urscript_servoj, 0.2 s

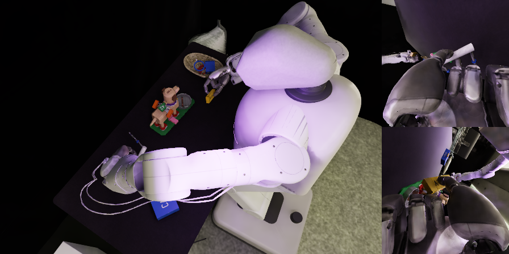R joints 89 -59 -40 91 -44 -6 30, 367 -151 106, -28 87 -42, -93 -13 35, 11, tips -42 -85 195, -43 -104 196, -25 -77 96, -5 -81 91, 14 -87 80. L joints 118 -43 -78 74 -43 -5 32, 464 310 104, -25 -45 -86, 96 -2 -27, 15, tips -39 84 193, -40 108 194, -22 72 103, -2 75 100, 16 82 87. Camera 62 534 1045, 27 -43 -86, -85 -53 0
servoj([1.5618, -1.0315, -0.6937, 1.5953, -0.7636, -0.1068, 0.5238]) # right
rq_move(225) # right
set_thumb([-0.042, -0.085, 0.195]) # right
set_index([-0.043, -0.104, 0.196]) # right
set_middle([-0.025, -0.077, 0.096]) # right
set_ring([-0.005, -0.081, 0.091]) # right
set_little([0.014, -0.087, 0.080]) # right
servoj([2.0574, -0.7483, -1.3602, 1.2838, -0.7455, -0.0937, 0.5598]) # left
rq_move(216) # left
set_thumb([-0.039, 0.084, 0.193]) # left
set_index([-0.040, 0.108, 0.194]) # left
set_middle([-0.022, 0.072, 0.103]) # left
set_ring([-0.002, 0.075, 0.100]) # left
set_little([0.016, 0.082, 0.087]) # left

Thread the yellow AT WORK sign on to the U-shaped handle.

servoj([1.5069, -1.0304, -0.6002, 1.5682, -0.6445, 0.0724, 0.5373]) # right
rq_move(255) # right
set_thumb([-0.043, -0.085, 0.195]) # right
set_index([-0.042, -0.104, 0.196]) # right
set_middle([-0.026, -0.077, 0.096]) # right
servoj([2.0355, -0.8613, -1.2202, 1.3543, -0.7435, 0.0628, 0.6367]) # left
rq_move(255) # left
